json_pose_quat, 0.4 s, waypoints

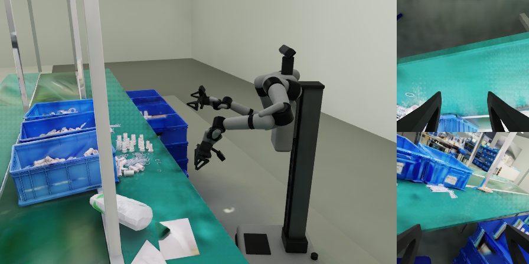R 561 -367 251, 97 -25 -1, -22 -88 42, 90. L 488 301 97, 40 5 -91, -13 99 0, 48. Base. Camera 417 1837 833, 4 -94 -34, -100 -4 0
{"right": {"position": [0.561, -0.367, 0.251], "rotation": [0.234, 0.707, 0.064, 0.665], "gripper": 0.090}, "left": {"position": [0.488, 0.301, 0.097], "rotation": [0.207, -0.064, 0.976, 0.014], "gripper": 0.048}, "base": [0.000, 0.000, 0.000]}

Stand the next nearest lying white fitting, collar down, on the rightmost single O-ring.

{"right": {"gripper": 0.089}, "left": {"rotation": [0.206, -0.064, 0.976, 0.014], "gripper": 0.049}, "base": [0.017, 0.010, -0.028]}
